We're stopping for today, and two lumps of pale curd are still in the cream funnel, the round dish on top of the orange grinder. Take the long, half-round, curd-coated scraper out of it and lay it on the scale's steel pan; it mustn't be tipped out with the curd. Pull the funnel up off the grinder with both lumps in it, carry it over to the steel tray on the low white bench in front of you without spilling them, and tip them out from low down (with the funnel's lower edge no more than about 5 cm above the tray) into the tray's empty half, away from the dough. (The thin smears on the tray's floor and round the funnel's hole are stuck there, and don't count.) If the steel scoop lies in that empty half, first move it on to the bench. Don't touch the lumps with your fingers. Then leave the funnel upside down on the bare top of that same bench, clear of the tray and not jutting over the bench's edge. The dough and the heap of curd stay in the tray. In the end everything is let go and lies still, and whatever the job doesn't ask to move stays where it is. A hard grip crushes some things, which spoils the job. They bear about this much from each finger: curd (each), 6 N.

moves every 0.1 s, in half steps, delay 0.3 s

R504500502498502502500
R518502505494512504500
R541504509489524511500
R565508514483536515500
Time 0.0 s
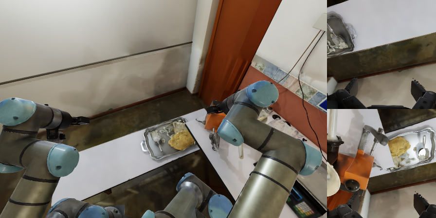C549 R565637362496586551400501491087 L395639346494587549400499490087

R583510519477546520500
R598516522473556520500
R608520521471562520500
R615524518469566520500
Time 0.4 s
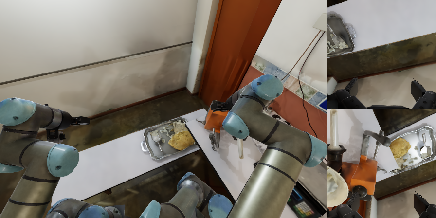C549 R573638363498589545400494507087 L395639346494587549400499490087

R619528516469568518500
R619532514469568516500
R617536512469566512500
R611536509471562510500
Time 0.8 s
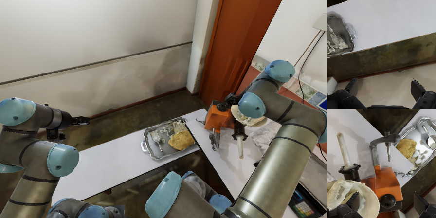C549 R592642367501596528412487546087 L395639346494587549400499490087

R599534505474554506500
R580530503478544503500
R560524502484534503500
R538516499490522503500
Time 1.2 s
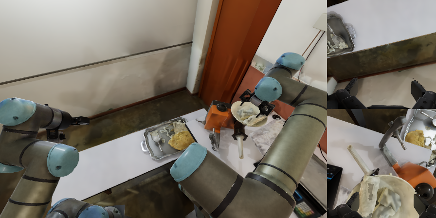C549 R612648369501600509438493578087 L395639346494587549400499490087

R518508499496510500500
R506502500
hold
hold
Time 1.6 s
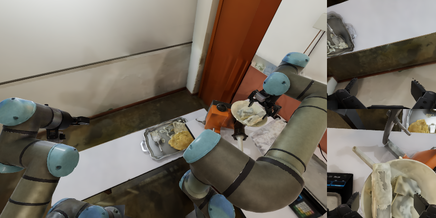C549 R622652369500600500455500589087 L395639346494587549400499490087

hold
hold
R494510496494500498467
R487518493490498495467
R481526487486498493468
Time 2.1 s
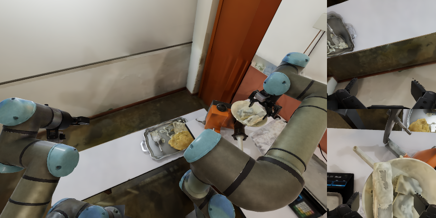C549 R623652369500600500455500590087 L395639346494587549400499490087

R485522491490498495485
R485520489488500495500
R483520489487498493500
R481526487486498493500
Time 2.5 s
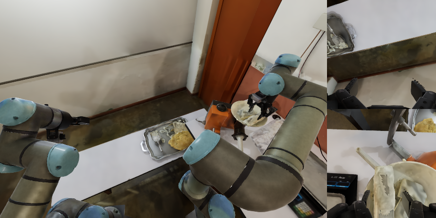C549 R621655368503600494455507589055 L395639346494587549400499490087

R485522491490498495500
R493522492494500496500
R500528494
R502534494
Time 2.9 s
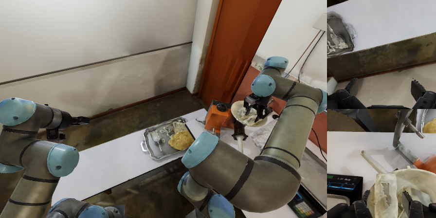C549 R618659366507599486454516588054 L395639346494587549400499490087

R502532494
R504532494
R502520496
R502508496
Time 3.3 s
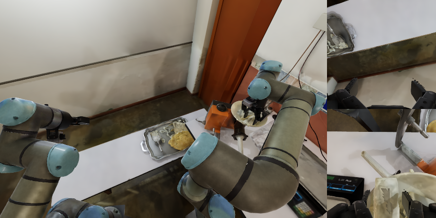C549 R617664365508598484455518587054 L395639346494587549400499490087

R500498498500500500460
R500500498500500500460
R500500498500500500460
R500500498500500500461
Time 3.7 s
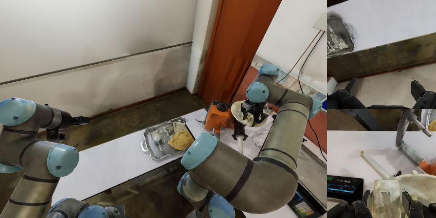C549 R618667365508598484455518587054 L395639346494587549400499490087

R500500498500500500461
R500500498500500500461
hold
hold
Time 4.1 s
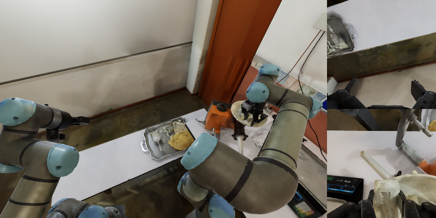C549 R618667365509598484454518587039 L395639346494587549400499490087

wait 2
R500490500
R502480498
R517454489502506500490
R533438480502512500490
R562426466504524500490
R579430459506532500490
R597432451508538499490
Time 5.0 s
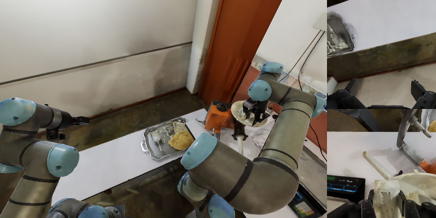C549 R619662363508598484456518588039 L395639346494587549400499490087

R595432452506538500490
R578444461504530500490
R558458472504524500490
R529480488502512500490
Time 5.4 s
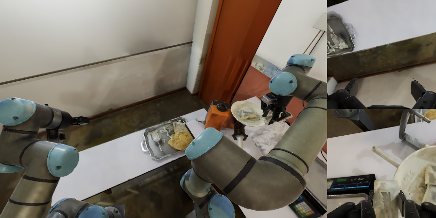C549 R633649355506599486474515595039 L395639346494587549400499490087

R514490495502506500490
hold
hold
hold
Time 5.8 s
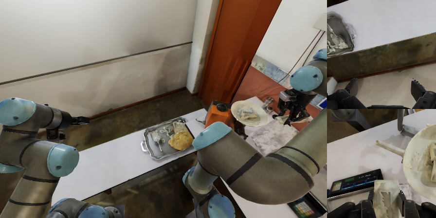C549 R643642350504599488487513598039 L395639346494587549400499490087

hold
R516514501502506500490
R556554498504520500490
R609610487506538500490
R654664466508556499490
R672700440510568499490
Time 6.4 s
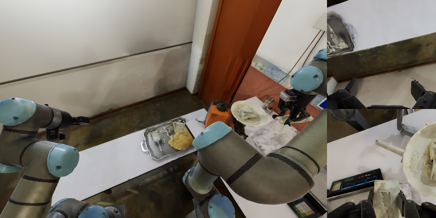C549 R644644350504599488489512599039 L395639346494587549400499490087

R669720415512574499490
R645718396512574499490
R615698390510568501490
R580658405508554501490
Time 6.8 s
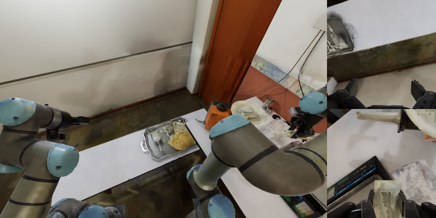C549 R671672343501600493524506597039 L395639346494587549400499490087

R546604435506534502490
R518548471502516500490
R504512494
hold
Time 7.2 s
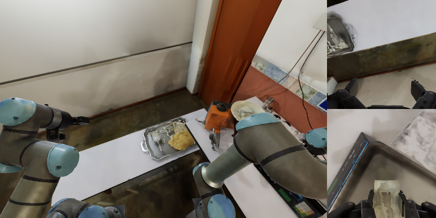C549 R691705325500600499559501581039 L395639346494587549400499490087

hold
hold
R500514502
R500526500
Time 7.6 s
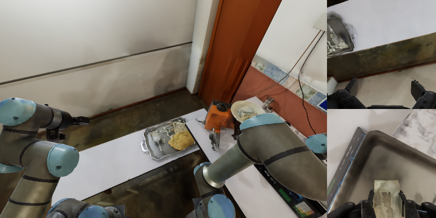C549 R692709323500600500563500578039 L395639346494587549400499490087

R500536500
R498536500
R498526500
R498512500
hold
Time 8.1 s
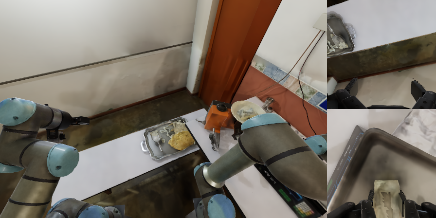C549 R692713323500600500563500578039 L395639346494587549400499490087

R500502500500500500524
R500502500500500500524
R500502500500500500524
R498502500500500500517
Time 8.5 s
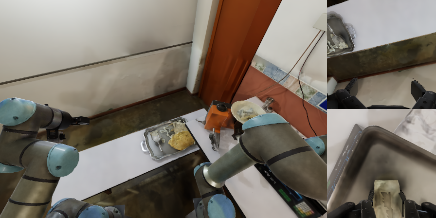C549 R692715323500600500563500578039 L395639346494587549400499490087

hold
hold
hold
hold
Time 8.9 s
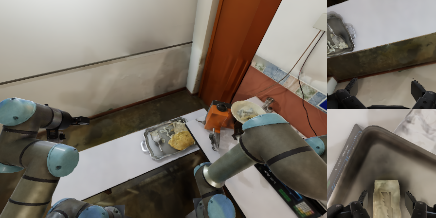C549 R692715323500600500563500578063 L395639346494587549400499490087

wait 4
R502480500
R502462498
R505426490
R509406479
R518392463
R521396453
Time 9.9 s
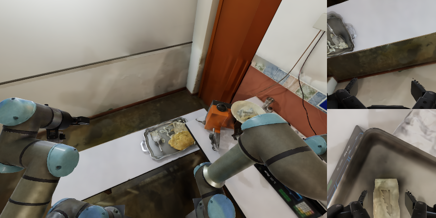C549 R692711323500600500563500578063 L395639346494587549400499490087

R519418457
R514438467
R507470484
R503486492
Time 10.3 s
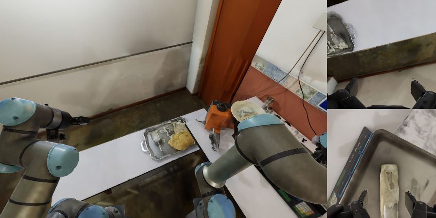C549 R695694317500600500563500578063 L395639346494587549400499490087

hold
hold
L505504508
L520516531496498496500
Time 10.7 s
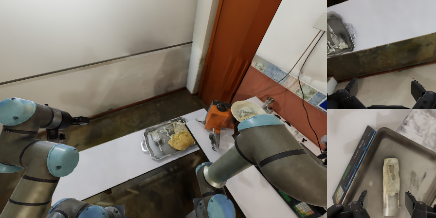C549 R696688314500600500563500578063 L395639346494587549400499490087

L542536563494498494500
L568560594487496491500
L594584616485496489500
L617612629481492487500
L639640635479492487500
L655666628477490489500
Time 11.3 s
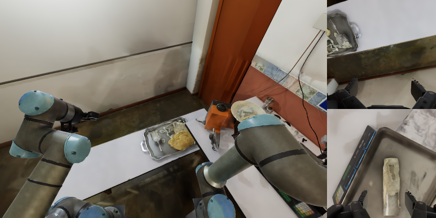C549 R696688314500600500563500578063 L403646358497590544401503488087

L668692615473490490500
L675714595473488492500
L675728571474486494500
L667738543474486496500
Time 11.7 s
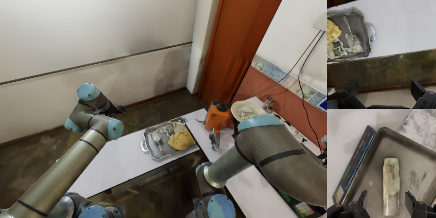C549 R696688314500600500563500578063 L428672382502595532402508482087

L655742516474486500500
L638734495476488502500
L619718476480488503500
L594692466482490503500
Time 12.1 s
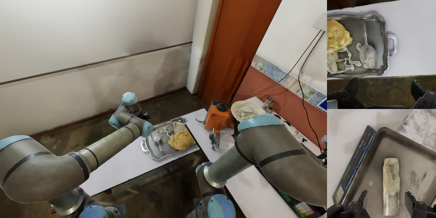C549 R696688314500600500563500578063 L459712394504599516404508473087

L570660461486490503500
L548622465488492503500
L528576476494494502500
L511534487
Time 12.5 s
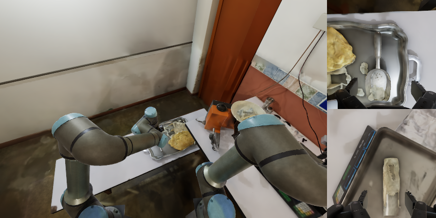C549 R696688314500600500563500578063 L479750390501600504406503465087

L504508498
hold
hold
hold
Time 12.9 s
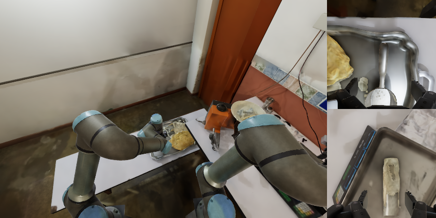C549 R696688314500600500563500578063 L484763386500600500407500462087

L500514500500500500461
L502526498500502500461
L502534498500502500461
L502534496498502500476
L502534496498500500491
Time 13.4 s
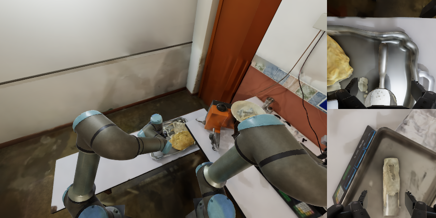C549 R696688314500600500563500578063 L484764386500600500407500462079

L502536496
L502526498
L502526498
L502528498
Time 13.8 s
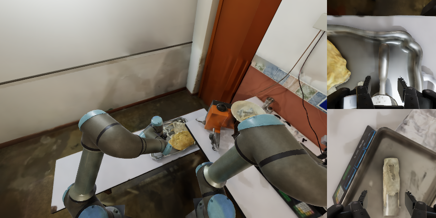C549 R696688314500600500563500578063 L485770385500600500407500463047

L502536498
L502534498
L502534498
L502534498
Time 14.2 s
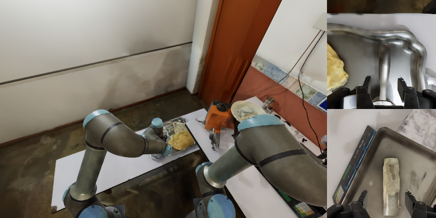C549 R696688314500600500563500578063 L485775385500600500407500463047

L502526500
L500514500
hold
L500502498500500500460
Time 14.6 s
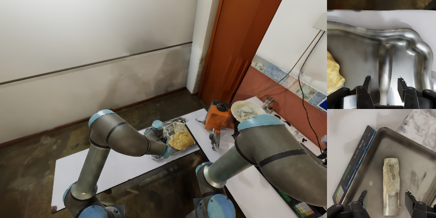C549 R696688314500600500563500578063 L485781385500600500407500463047

L500502498500500500460
L500502498500500500460
L500500500500500500468
L500500500500500500480
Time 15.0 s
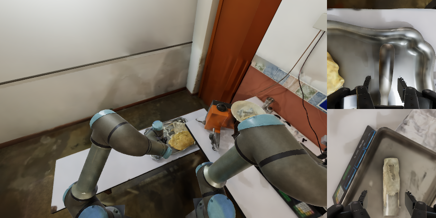C549 R696688314500600500563500578063 L485782385500600500407500463039

L500500500500500500480
L500500500500500500480
hold
hold
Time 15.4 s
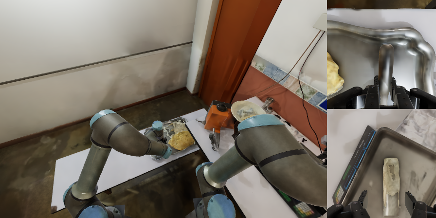C549 R696688314500600500563500578063 L485782385500600500407500463019

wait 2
L500482500
L500466500
L490428495
L480408493
L453402481502498500490
L434416474502496500490
L420426465
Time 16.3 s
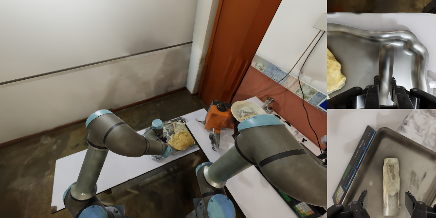C549 R696688314500600500563500578063 L484775384500600499407499463020

L420428467500496498490
L434442474
L451456481
L477478491
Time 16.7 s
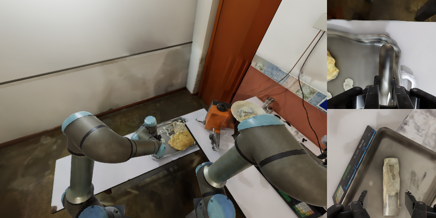C549 R696688314500600500563500578063 L473760379500600500408499461020

L490490497
hold
hold
L484510499500498500490
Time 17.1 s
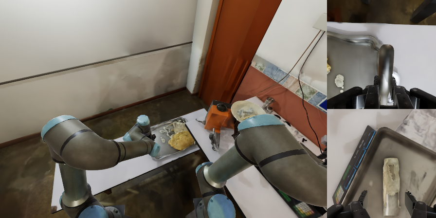C549 R696688314500600500563500578063 L465753376500600499408500460020

L441542488500492500490
L386580469500486500490
L348602446500482500490
L339600428500482500490
L359580425500484500490
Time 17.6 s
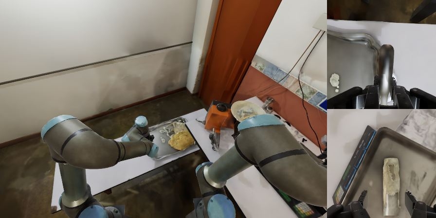C549 R696688314500600500563500578063 L459758374500600500409500458020

L404552442500490500490
L456522473
L489506493
hold
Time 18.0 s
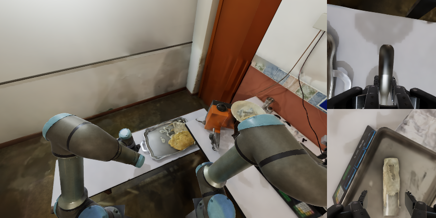C549 R696688314500600500563500578063 L432774363500600500414500449020

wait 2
L500510502
L500522500
L500534500
L500534500
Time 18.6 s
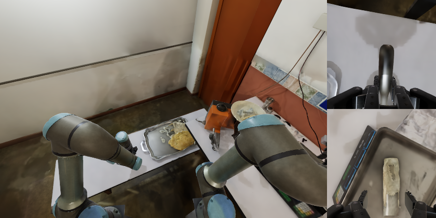C549 R696688314500600500563500578063 L429776360500600500415500448020

L500524500
L500510502
hold
L500500502500500500524
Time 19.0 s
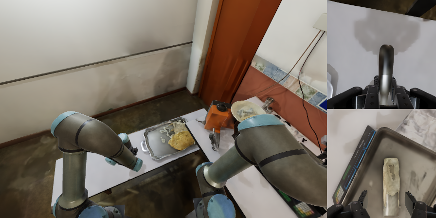C549 R696688314500600500563500578063 L429781360500600500415500448020

L500500500500500500524
L500500500500500500524
L500500500500500500516
hold
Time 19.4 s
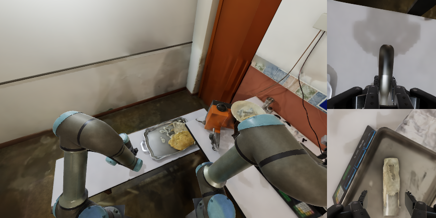C549 R696688314500600500563500578063 L429782360500600500415500448023

hold
hold
hold
hold
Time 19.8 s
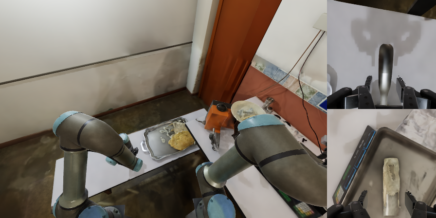C549 R696688314500600500563500578063 L429782360500600500415500448043

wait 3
L500476500
L500454500
L502408500502502498540
L502384502504504494540
L520366505505508488540
L534370506505508486531
L559378508505510484519
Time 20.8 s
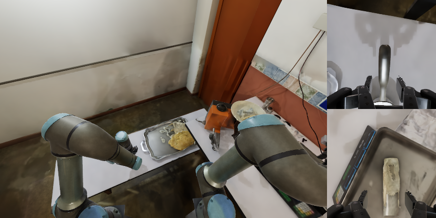C549 R696688314500600500563500578063 L429772360501600500414501448050

L569382509505510484507
L581390511505512484500
L583392511507510484500
L589396512507510484500
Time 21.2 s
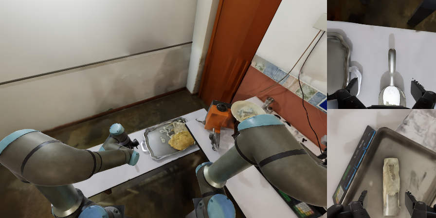C549 R696688314500600500563500578063 L436749361510600502412510453087

L591398512505510484500
L595400514505510486500
L595400512505510486500
L595400512505510484500
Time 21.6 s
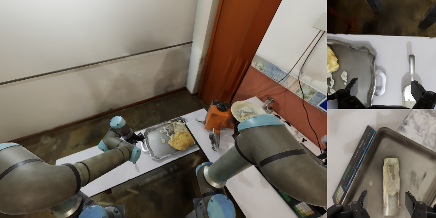C549 R696688314500600500563500578063 L451730363520598505411520459087

L595400512505510484500
L595402512505510484500
L595402512505508486500
L595402512505510484500
